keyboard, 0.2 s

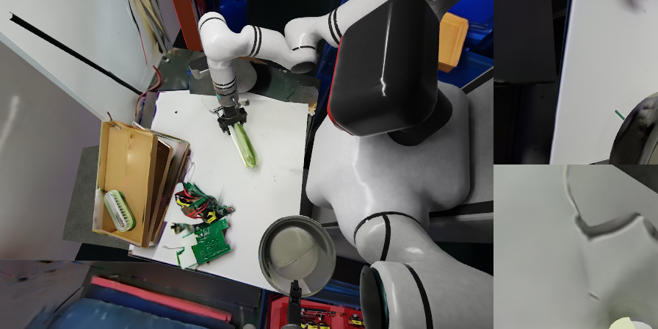R -38 695 326, 8 98 -16, 89 1 45, 40. L 121 672 -131, 20 86 46, 7 -48 87, 7. Camera 747, 0 96 28, 100 0 0

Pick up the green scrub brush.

R> d33 f1 s26 e11 x40 L> d45 f1 s19 x7
